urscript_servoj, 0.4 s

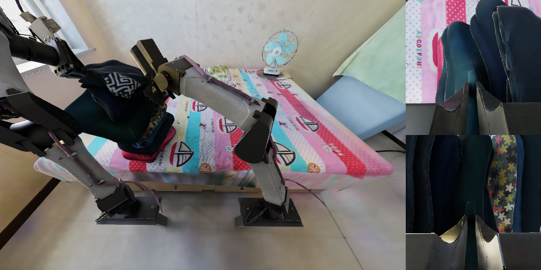R joints 58 126 138 -47 23 74, 346 205 312, 73 43 -52, -12 -68 -73, 9. L joints 38 112 147 -82 43 13, 384 437 390, 81 -24 -54, -5 -94 35, 10. Camera -86 -9 567, 67 1 -75, 1 -100 0
servoj([1.0112, 2.1936, 2.4101, -0.8220, 0.4065, 1.2831]) # right
rq_move(228) # right
servoj([0.6569, 1.9579, 2.5580, -1.4331, 0.7531, 0.2227]) # left
rq_move(227) # left

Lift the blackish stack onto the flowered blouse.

servoj([1.0435, 2.2021, 2.3360, -0.7098, 0.5493, 1.2870]) # right
rq_move(255) # right
servoj([0.7015, 1.9641, 2.1817, -1.2639, 0.9253, 0.3190]) # left
rq_move(255) # left
